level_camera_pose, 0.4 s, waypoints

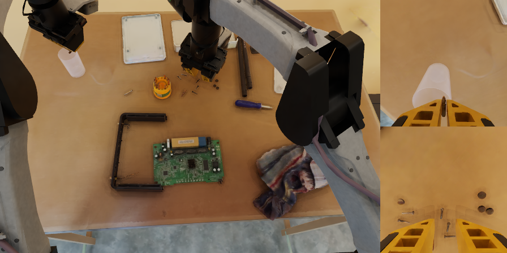R 38 530 408, -1 100 7, 89 4 -46, 20. L -260 472 437, 0 100 6, 89 3 -46, 3. Camera 562, 2 90 44, 100 -2 0
R510633352499600507589504454020 L435618359500600506589503454003

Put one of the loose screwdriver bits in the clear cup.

R508633352498600507589505454019 L432617360499600507589504454000
